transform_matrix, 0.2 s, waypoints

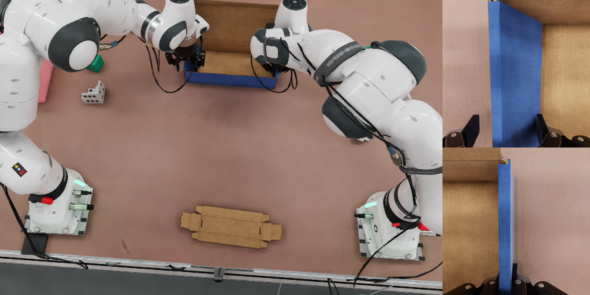R 498 -161 29, 0 0 -100, 3 -100 0, 10. L 496 169 28, 0 0 -100, 0 -100 0, 66. Camera -302 3 1166, 39 1 -92, 7 -100 2
right matrix: 1.000 0.027 -0.003 0.498 0.027 -1.000 -0.005 -0.161 -0.003 0.005 -1.000 0.029; gripper: 0.010
left matrix: 1.000 -0.004 0.002 0.496 -0.004 -1.000 -0.004 0.169 0.002 0.004 -1.000 0.028; gripper: 0.066

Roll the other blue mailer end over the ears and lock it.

right matrix: 1.000 0.026 -0.004 0.494 0.026 -1.000 -0.006 -0.159 -0.004 0.006 -1.000 0.026; gripper: 0.000
left matrix: 1.000 -0.002 0.001 0.497 -0.002 -1.000 -0.004 0.170 0.001 0.004 -1.000 0.030; gripper: 0.062
